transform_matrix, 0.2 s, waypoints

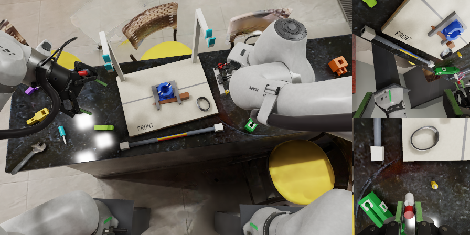R 431 -181 146, 1 10 -99, 96 28 4, 14. L 359 259 232, -9 -61 -79, 88 -42 23, 85. Camera 75 5 917, 32 2 -95, 4 -100 -1
right matrix: -0.286 0.958 0.011 0.431 0.954 0.284 0.099 -0.181 0.092 0.039 -0.995 0.146; gripper: 0.014
left matrix: 0.468 0.880 -0.087 0.359 0.671 -0.418 -0.613 0.259 -0.575 0.228 -0.786 0.232; gripper: 0.085

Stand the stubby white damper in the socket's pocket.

right matrix: -0.303 0.953 0.000 0.424 0.949 0.301 0.098 -0.153 0.093 0.029 -0.995 0.152; gripper: 0.000
left matrix: 0.565 0.817 -0.118 0.336 0.633 -0.520 -0.573 0.282 -0.529 0.249 -0.811 0.266
